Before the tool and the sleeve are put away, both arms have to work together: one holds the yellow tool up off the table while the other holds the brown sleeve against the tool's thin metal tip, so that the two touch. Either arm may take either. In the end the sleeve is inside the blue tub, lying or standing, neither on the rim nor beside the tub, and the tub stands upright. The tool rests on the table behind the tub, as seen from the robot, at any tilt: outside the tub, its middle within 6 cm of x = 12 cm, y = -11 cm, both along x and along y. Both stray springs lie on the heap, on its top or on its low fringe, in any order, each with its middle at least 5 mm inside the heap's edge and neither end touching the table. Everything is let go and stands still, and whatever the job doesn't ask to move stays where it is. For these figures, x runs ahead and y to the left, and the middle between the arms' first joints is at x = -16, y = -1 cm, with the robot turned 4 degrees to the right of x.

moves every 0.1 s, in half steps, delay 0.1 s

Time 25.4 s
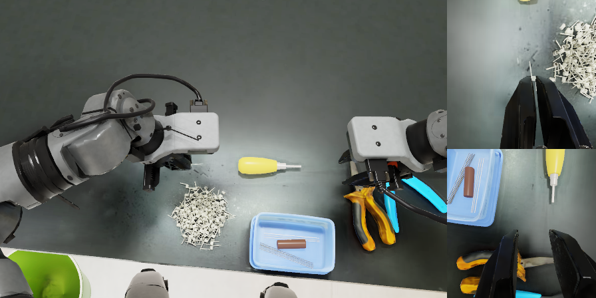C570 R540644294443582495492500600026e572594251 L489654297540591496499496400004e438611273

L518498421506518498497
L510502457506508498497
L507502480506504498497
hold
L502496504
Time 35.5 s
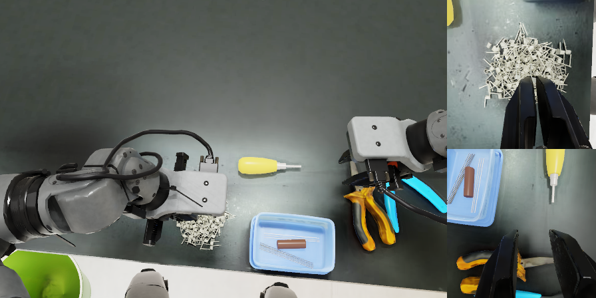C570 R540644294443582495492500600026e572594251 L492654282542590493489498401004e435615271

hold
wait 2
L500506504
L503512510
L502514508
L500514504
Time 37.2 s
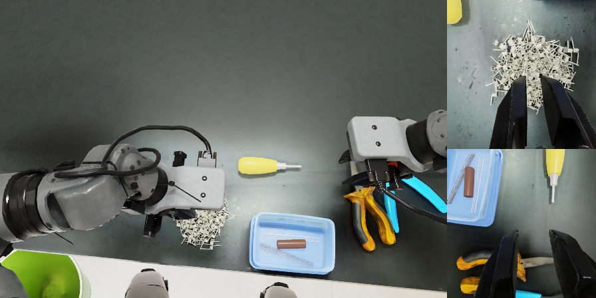C570 R540644294443582495492500600026e572594251 L490654284543590495490499401013e434614269

L423454522499502484509
L425460522497504478507
L429466524499504480508
L437468527503504480505
L455474521503504486505
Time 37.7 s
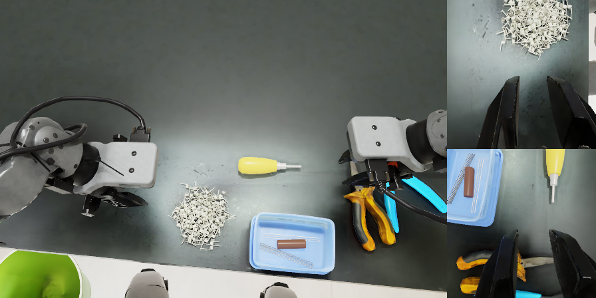C570 R540644294443582495492500600026e572594251 L474646288552585492490497401025e422607257

L469480516503502490500
L486486509502500494500
L490492505
L496496502
L496496500
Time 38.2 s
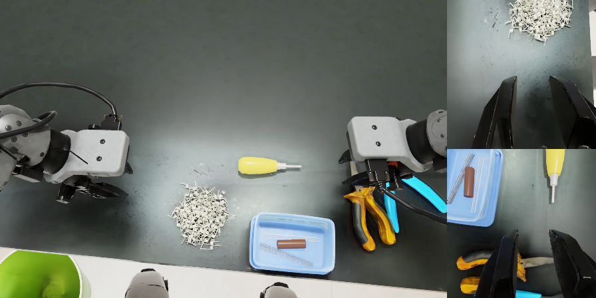C570 R540644294443582495492500600026e572594251 L469644290556583493488499401028e420605253

hold
hold
hold
hold
hold
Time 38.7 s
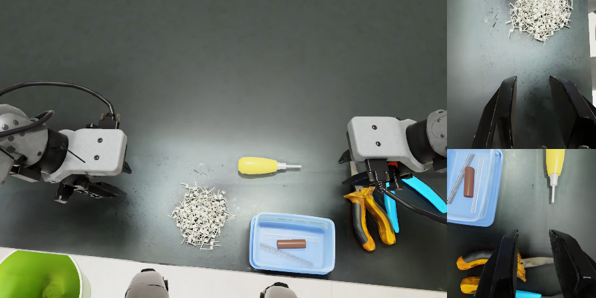C570 R540644294443582495492500600026e572594251 L468643290556582493489499401028e419605253

hold
hold
hold
hold
hold
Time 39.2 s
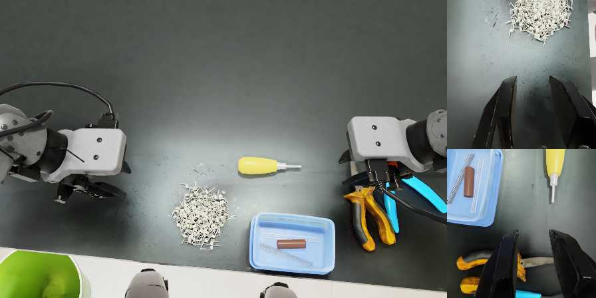C570 R540644294443582495492500600026e572594251 L468643290556582493489499401028e419605253

hold
hold
hold
hold
hold
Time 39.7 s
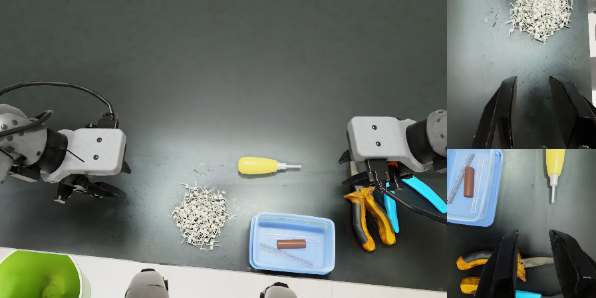C570 R540644294443582495492500600026e572594251 L468643290556582493489499401028e419605253

hold
hold
hold
hold
hold
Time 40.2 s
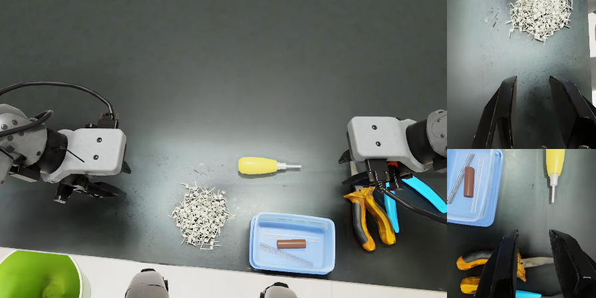C570 R540644294443582495492500600026e572594251 L468643290556582493489499401028e419605253

done
